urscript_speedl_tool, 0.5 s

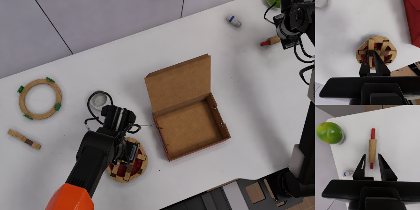R 414 790 450, 28 90 33, 32 23 -92, 34. L -107 790 79, 3 99 10, 96 0 -29, 13. Camera 843, 0 97 26, 100 0 0

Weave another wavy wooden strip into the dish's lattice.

speedl(in_tool([0.000, 0.000, 0.000, 0.00, 0.00, 0.00]), a=5) # right
rq_move(165) # right
speedl(in_tool([-0.018, 0.006, -0.002, 0.00, 0.00, 0.00]), a=5) # left
rq_move(255) # left
